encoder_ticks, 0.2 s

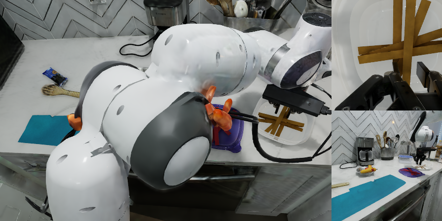R joints -15 22 -21 -103 7 125 -20, 530 -373 26, -2 -5 -100, 32 95 -5, 32. Camera 27 -191 702, 53 25 -81, 26 -96 -12
1874,2302,1807,877,2130,3474,1818,32

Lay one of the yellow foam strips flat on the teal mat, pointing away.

1880,2294,1804,860,2125,3495,1834,32
